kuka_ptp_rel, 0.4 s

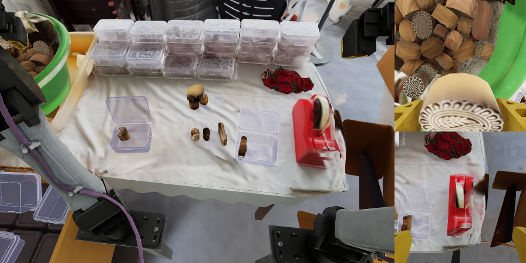R joints -12 78 98 -82 -6 -10, 284 -270 304, 48 1 -88, 1 -100 -1, 93. L joints 41 109 133 -92 -4 20, 288 500 300, 24 31 -92, 40 -90 -19, 62. Camera -83 7 548, 57 11 -82, 11 -99 -5

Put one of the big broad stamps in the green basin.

L: PTP_REL {A1 5.45, A2 10.36, A3 6.14, A4 2.34, A5 1.65, A6 3.49}
L: GRIP(21.7)
